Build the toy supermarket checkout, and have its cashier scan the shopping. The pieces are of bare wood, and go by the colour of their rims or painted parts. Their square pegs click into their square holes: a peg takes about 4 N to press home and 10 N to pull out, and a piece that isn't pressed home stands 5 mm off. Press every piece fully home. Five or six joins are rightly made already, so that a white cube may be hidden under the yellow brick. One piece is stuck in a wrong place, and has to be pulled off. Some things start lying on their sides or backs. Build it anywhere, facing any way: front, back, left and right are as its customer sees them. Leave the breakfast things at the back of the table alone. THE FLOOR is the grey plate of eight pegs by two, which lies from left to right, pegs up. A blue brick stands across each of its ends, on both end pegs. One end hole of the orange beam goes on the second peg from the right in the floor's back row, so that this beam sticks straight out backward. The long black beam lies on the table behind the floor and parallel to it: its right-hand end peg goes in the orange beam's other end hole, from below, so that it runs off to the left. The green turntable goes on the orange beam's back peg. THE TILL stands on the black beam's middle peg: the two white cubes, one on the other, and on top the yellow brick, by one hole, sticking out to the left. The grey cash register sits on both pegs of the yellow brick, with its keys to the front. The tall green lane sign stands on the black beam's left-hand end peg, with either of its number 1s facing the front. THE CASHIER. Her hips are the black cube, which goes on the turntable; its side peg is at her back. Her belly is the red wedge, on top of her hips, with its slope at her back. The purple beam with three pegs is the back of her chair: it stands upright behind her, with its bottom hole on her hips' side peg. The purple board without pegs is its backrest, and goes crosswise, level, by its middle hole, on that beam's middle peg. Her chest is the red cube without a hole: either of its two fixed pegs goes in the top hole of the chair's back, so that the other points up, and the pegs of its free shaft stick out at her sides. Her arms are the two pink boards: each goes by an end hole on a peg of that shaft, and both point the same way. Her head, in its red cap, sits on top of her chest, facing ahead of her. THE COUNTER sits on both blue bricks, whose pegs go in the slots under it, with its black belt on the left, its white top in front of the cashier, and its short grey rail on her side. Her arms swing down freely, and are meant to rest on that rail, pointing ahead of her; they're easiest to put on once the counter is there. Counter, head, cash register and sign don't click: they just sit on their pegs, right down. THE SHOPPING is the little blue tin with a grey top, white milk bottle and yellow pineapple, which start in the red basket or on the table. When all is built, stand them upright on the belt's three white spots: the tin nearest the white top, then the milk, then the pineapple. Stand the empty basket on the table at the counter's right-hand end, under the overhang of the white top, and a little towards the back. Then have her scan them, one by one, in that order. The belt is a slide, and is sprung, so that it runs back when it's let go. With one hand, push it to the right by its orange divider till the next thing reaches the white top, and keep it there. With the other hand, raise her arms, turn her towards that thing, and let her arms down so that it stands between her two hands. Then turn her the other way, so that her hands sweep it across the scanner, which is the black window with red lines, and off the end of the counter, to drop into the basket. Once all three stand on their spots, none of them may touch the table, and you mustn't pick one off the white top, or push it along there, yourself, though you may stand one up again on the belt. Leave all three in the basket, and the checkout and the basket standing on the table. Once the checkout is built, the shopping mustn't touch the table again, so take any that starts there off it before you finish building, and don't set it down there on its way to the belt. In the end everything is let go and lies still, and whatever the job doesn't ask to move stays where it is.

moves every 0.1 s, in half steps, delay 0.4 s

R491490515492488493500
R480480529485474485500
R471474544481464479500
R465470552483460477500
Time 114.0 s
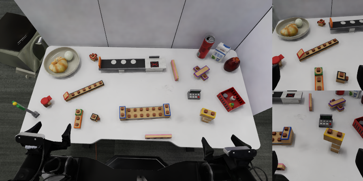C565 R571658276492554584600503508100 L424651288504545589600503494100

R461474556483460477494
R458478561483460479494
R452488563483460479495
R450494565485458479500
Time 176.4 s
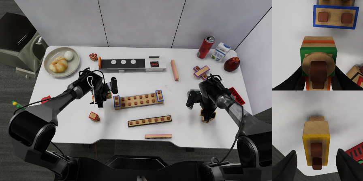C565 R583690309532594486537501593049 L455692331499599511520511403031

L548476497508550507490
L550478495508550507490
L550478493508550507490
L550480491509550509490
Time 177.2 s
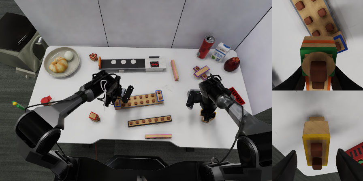C565 R583690309532594486537501593049 L473686331503598520462519409031

L547490481509550509490
L547492479509550509490
L545498475507550510490
L542502473507550510490
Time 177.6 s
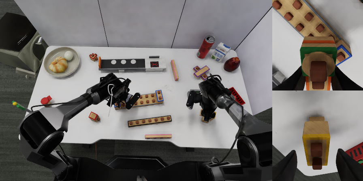C565 R583690309532594486537501593049 L480685329505597522438520424031

L538510472507550512490
L538518470507550512490
L528536460503548514490
L517548455501546514490
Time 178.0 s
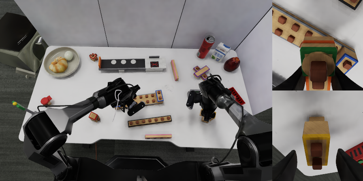C565 R583690309532594486537501593049 L487686325505597522419517444031

L508538465501532512490
L498532474498522508490
L491528481498514506490
L489528481498512506490
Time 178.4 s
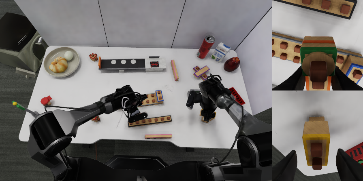C565 R583690309532594486537501593049 L492690320505598521406512468031

L489526481498510506490
L493520484498508506490
L495516486500508504490
L495514488500508504490
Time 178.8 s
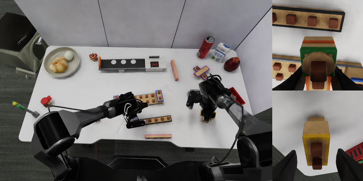C565 R583690309532594486537501593049 L491696316502598519403507478031

L495512488500508504490
L495512490500508504490
L495512490500508504490
L496508492500506502490
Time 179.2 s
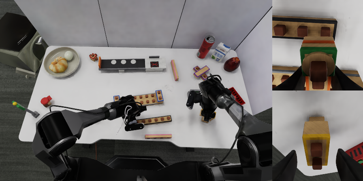C565 R583690309532594486537501593049 L490700313500599516402503481031

L498502494
hold
hold
hold
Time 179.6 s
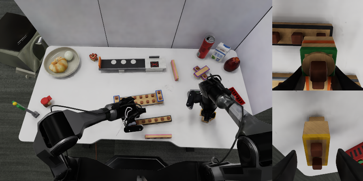C565 R583690309532594486537501593049 L489703312498599515401501483031

hold
L502496498
L502496500
L502496500
L500496502
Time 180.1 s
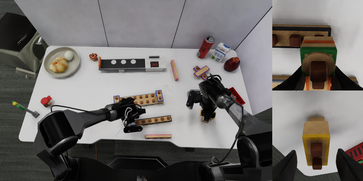C565 R583690309533594486537501593049 L488703311498599515401500484031

hold
hold
hold
hold
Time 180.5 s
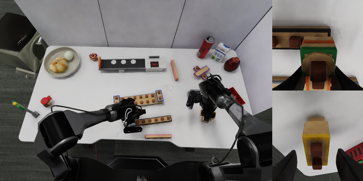C565 R583690309533594486537501593049 L488703311498599515401500485031

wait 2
L498506502
L498512502
L496516502
L496514502
L496512502
L494512502
L494516500
L494516500
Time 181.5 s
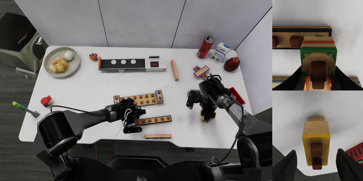C565 R583690309533594486537501593049 L489704311499599516401501486031

L496514500
L498510500500496502490
L498510500
L496508500
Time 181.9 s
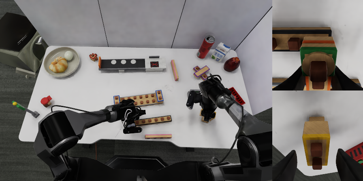C565 R583690309533594486537501593049 L488705311499599516401501486031

L498506500
L498504500
L498504500
L498504500
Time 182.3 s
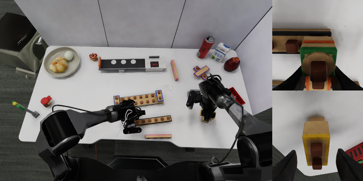C565 R583690309533594486537501593049 L488706311498599516401501485031

hold
hold
hold
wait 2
L498506498498500502490
